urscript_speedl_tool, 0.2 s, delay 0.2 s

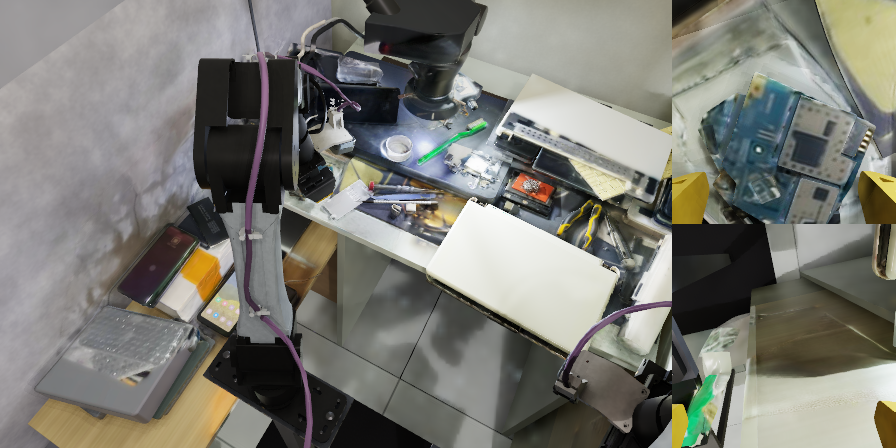R 325 584 99, 7 99 12, 63 -14 77, 93. L -49 690 558, 18 98 9, 52 -1 -85, 74. Camera 868, 0 83 55, 100 0 0

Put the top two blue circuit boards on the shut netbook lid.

speedl(in_tool([0.000, 0.000, 0.000, 0.00, 0.00, 0.00]), a=5) # right
rq_move(0) # right
speedl(in_tool([0.003, -0.002, 0.001, -0.01, 0.01, -0.03]), a=5) # left
rq_move(91) # left
